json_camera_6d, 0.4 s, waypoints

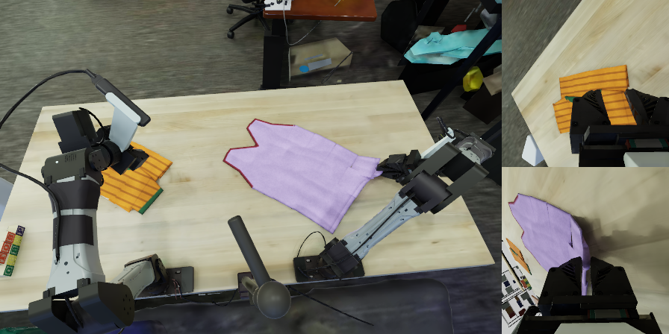R 433 13 911, -61 4 79, 61 67 43, 11. L -321 -64 741, 5 -27 96, 73 67 15, 39. Camera 851, -1 -48 -87
{"right": {"position": [0.433, 0.013, 0.911], "rotation": [0.513, -0.743, 0.430, 0.606, 0.668, 0.432], "gripper": 0.011}, "left": {"position": [-0.321, -0.064, 0.741], "rotation": [0.682, -0.695, -0.227, 0.729, 0.668, 0.146], "gripper": 0.039}}

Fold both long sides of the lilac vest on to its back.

{"right": {"position": [0.433, 0.011, 0.910], "rotation": [0.516, -0.744, 0.425, 0.602, 0.667, 0.438], "gripper": 0.000}, "left": {"position": [-0.318, -0.062, 0.739], "rotation": [0.683, -0.692, -0.236, 0.727, 0.674, 0.127], "gripper": 0.039}}
